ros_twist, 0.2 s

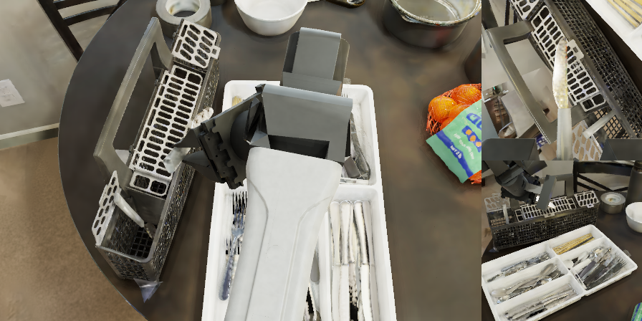R 415 109 287, 39 61 -69, -54 -46 -71, 15. Camera 146 -12 759, 49 10 -87, 17 -99 -1

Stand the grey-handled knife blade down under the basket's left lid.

twist: {linear: {x: -0.119, y: 0.109, z: 0.100}, angular: {x: 0.69, y: 1.46, z: -0.81}}
gripper: {position: 0.000}
